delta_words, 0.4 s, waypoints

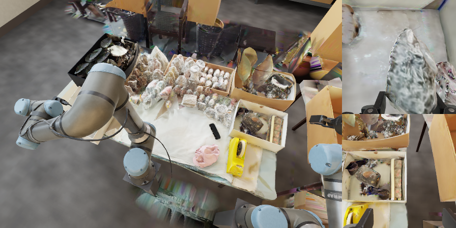R 597 633 322, 19 88 44, 93 -2 -37, 87. L -564 954 525, 32 90 31, 88 -16 -44, 58. Camera 1067, 0 86 51, 100 0 0

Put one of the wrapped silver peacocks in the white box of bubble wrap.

L down 29 tipaway 0 close 40
